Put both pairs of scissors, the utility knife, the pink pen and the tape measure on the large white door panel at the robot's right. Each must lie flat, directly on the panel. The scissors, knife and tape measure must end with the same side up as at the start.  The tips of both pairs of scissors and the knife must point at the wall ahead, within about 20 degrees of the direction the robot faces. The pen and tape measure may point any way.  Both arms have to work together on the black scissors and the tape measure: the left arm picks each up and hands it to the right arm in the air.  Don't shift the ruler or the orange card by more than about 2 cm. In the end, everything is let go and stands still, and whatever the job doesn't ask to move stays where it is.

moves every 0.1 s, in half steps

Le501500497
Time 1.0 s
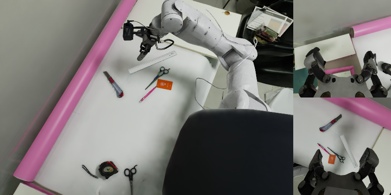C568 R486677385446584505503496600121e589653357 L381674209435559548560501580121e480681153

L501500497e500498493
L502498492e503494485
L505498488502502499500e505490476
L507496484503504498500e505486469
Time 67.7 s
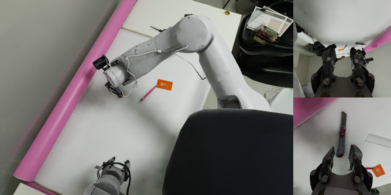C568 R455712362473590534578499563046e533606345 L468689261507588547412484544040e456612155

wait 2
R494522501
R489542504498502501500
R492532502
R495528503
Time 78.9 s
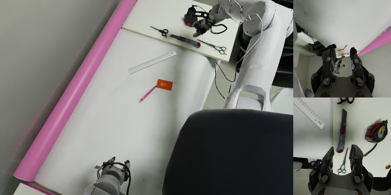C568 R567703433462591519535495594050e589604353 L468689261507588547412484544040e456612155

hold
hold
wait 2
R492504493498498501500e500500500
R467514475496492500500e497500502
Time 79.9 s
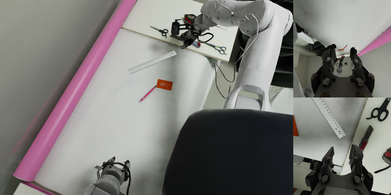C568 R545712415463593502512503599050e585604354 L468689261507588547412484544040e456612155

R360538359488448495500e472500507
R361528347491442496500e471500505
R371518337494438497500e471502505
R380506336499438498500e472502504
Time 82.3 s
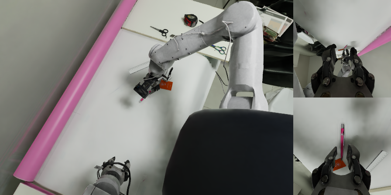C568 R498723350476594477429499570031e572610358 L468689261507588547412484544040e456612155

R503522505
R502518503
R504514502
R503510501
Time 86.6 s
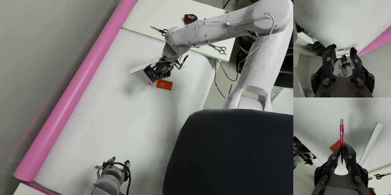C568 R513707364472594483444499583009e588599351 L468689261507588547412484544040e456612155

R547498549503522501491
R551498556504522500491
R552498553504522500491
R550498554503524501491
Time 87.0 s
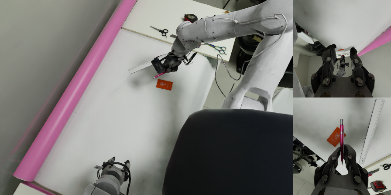C568 R523707373469594488458498591009e592596347 L468689261507588547412484544040e456612155

R552500553503524501491
R553500555504524500491
R553498555504524500491
R553498555504524500491
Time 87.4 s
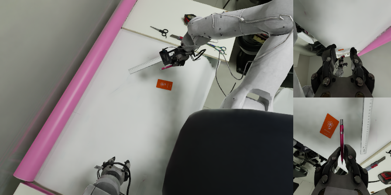C568 R534708383468595495473496596009e594594345 L468689261507588547412484544040e456612155

R553498555504524500491
R552498553504522500491
R552498553504522500491
R553498555503524501491
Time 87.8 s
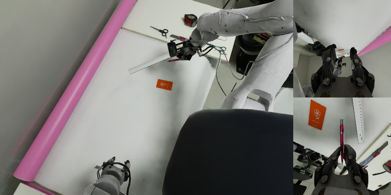C568 R544708393467594502489494599009e595593344 L468689261507588547412484544040e456612155

R553498555503524501491
R554500554503524498491
R552500551503522498491
R555500551503522498491
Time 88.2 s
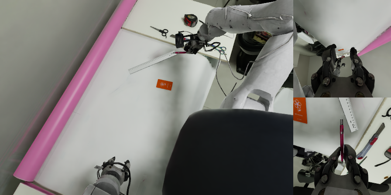C568 R554708403468594509505492600009e596594344 L468689261507588547412484544040e456612155

R555502551502522499491
R554502550502522499491
R554502550503524501491
R557502550502524499491
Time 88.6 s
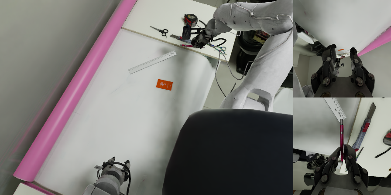C568 R565708413470594515522492597009e596596346 L468689261507588547412484544040e456612155

R557502550503522498491
R557500550503522498491
R557500550502522499491
R557502550503522498491
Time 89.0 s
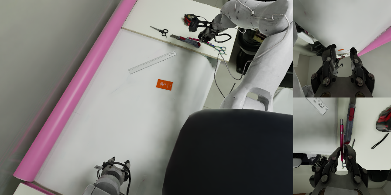C568 R575708423472594521537490592009e597600348 L468689261507588547412484544040e456612155

R557504550503522498491
R556506549502522499491
R556506549502524499491
R556510549502522496491
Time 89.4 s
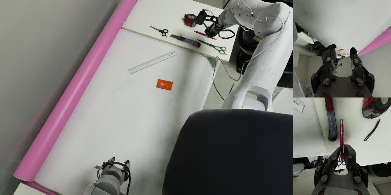C568 R586709433476593527552489585009e597605351 L468689261507588547412484544040e456612155

R556514549502522496491
R533510529502512499491
R526518522502508499491
R527524523502512499491
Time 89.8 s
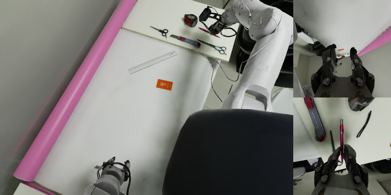C568 R593712439479593530559488579009e597612353 L468689261507588547412484544040e456612155

R529528522501512497491
R518514515502506499491
R507514508
R505518504
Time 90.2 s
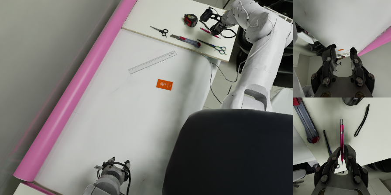C568 R595717441480593531562488577009e597617355 L468689261507588547412484544040e456612155

R505520501
R506516503
R506512506
R505510504
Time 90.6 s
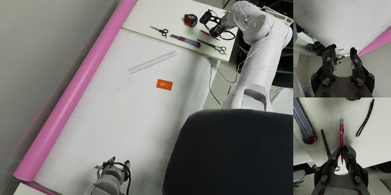C568 R596720441480593531562488577009e598620355 L468689261507588547412484544040e456612155

R503508505
R503510505502502499491
R502510503
R502504503
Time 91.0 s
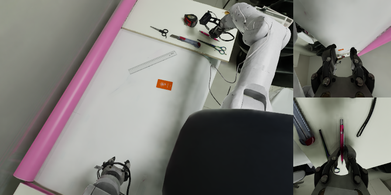C568 R596722442481593531563487577009e598622356 L468689261507588547412484544040e456612155

hold
R502498503
hold
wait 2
R501498502499500498522
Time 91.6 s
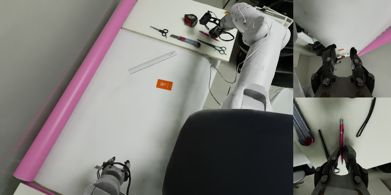C568 R596722442481593531563487577011e597622356 L468689261507588547412484544040e456612155

R501498502499500498522
R500500500500500500516
hold
hold
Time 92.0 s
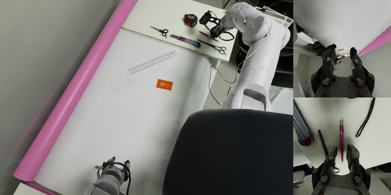C568 R596722442481593531563487577030e597621356 L468689261507588547412484544040e456612155

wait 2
R502480499
R503458498
R509432495
R512422489
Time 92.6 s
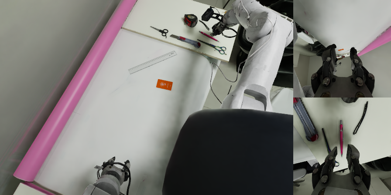C568 R597713441481593531563487577030e597614354 L468689261507588547412484544040e456612155

R515418487
R517418486
R519418485
R519418485
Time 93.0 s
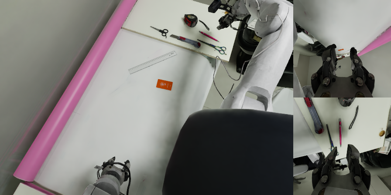C568 R601696438481593531563487577030e597603349 L468689261507588547412484544040e456612155

R511452491e513474479
R503484498e513494490
hold
hold
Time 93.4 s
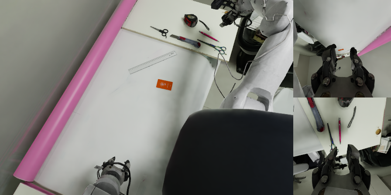C568 R602692437482593531563487577030e598600347 L468689261507588547412484544040e456612155

hold
hold
hold
hold
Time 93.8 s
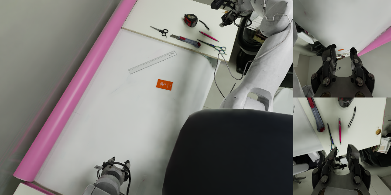C568 R602692437481593531563487577030e598600347 L468689261507588547412484544040e456612155

hold
hold
hold
hold
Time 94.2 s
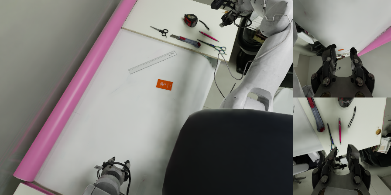C568 R602692437481593531563487577030e598600347 L468689261507588547412484544040e456612155

hold
hold
hold
hold
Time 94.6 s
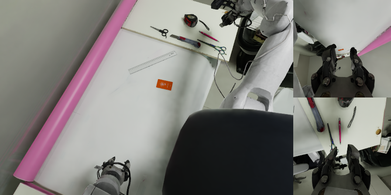C568 R602692437481593531563487577030e598600347 L468689261507588547412484544040e456612155

done
